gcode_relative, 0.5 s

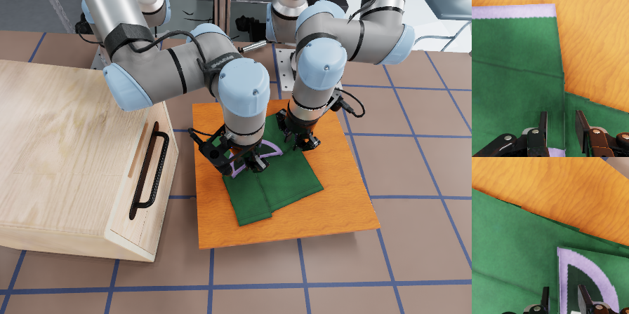R 511 78 146, -9 10 -99, -74 -67 0, 31. L 436 219 131, -9 11 -99, 78 62 0, 31. Camera 809 14 713, -48 6 -87, 2 100 6

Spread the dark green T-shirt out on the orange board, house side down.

T1 G91 G1 X-0.2 Y0.0 Z-4.3 A0.0 B0.0 C0.0 S30.9
T2 G91 G1 X0.0 Y-0.1 Z-4.1 A0.0 B0.0 C0.0 S31.0
